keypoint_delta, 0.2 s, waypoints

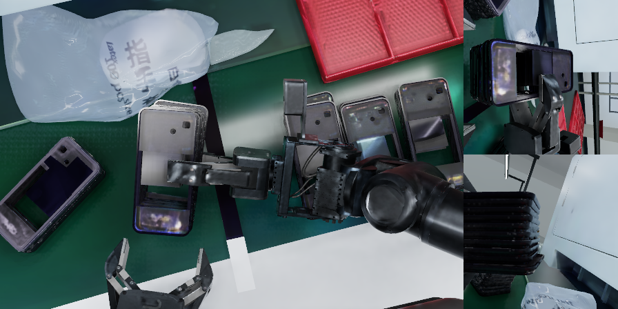R -73 912 145, -100 -1 9, 2 95 32, 66. L -87 932 46, 12 34 93, 99 0 -13, 93. Camera 1039, 0 98 17, 100 0 0

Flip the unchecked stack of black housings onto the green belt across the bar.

R500501499499531479503473519 L500499498505501500496501500
